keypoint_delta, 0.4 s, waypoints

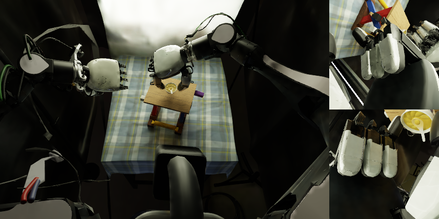R 25 575 423, -3 85 -52, 99 -3 -11, 41, tips 44 105 68, 46 38 75, 24 75 6, 38 73 -9, 50 73 -26. L -184 575 410, 2 99 -11, 98 0 21, 28, tips 38 -99 72, 39 -44 74, 23 -73 11, 38 -73 -4, 48 -73 -18. Camera 755, 1 86 50, 100 -1 0

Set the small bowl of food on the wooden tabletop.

R500507498507501501491502503t500501500l500500500 L500500500506500501495500499t500500500i500500500m500500500
